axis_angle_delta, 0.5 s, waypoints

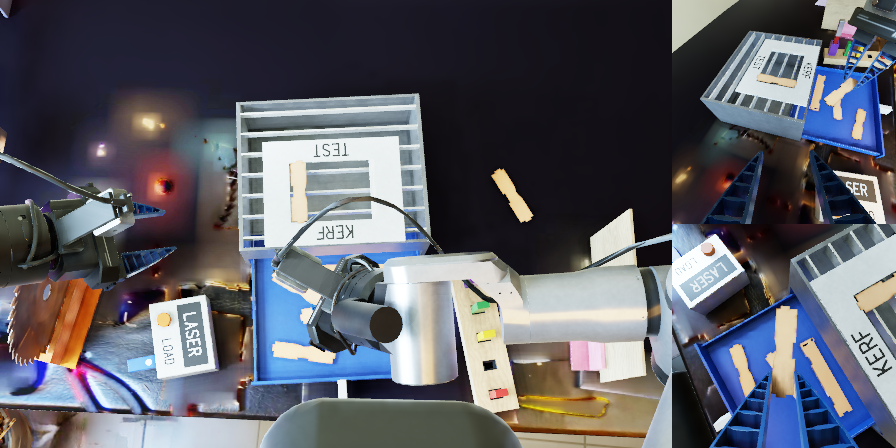R 295 22 116, 19 38 -90, 90 -43 1, 21. L 364 226 187, 28 -75 -60, -94 -34 0, 45. Camera 134 2 1142, 25 1 -97, 2 -100 0

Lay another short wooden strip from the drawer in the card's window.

right position: 7.0 0.8 1.3; rotation: 0.01 0.00 -1.00 33.6; gripper: 1.4
left position: 0.0 0.0 0.0; gripper: 4.6
